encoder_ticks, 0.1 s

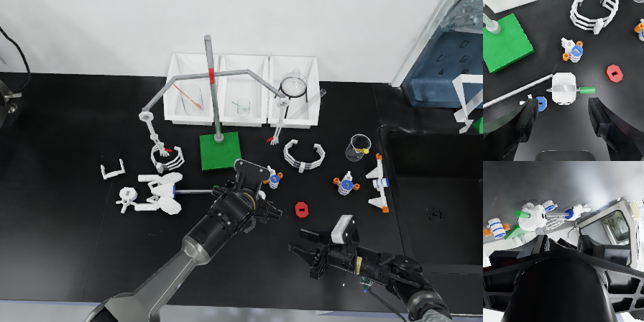R joints -6 102 -47 -92 -60 74, 351 -140 124, 38 84 -38, -74 52 43, 34. L joints -39 128 -116 9 56 -22, 449 -26 117, 46 -18 -87, -36 -93 0, 59. Camera 170 -13 839, 47 2 -88, 4 -100 0
1985,3210,1516,1006,1363,2894,34,1604,3506,730,2146,2687,1798,59

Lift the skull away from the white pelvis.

1985,3209,1516,1006,1363,2894,34,1607,3535,708,2150,2674,1793,58
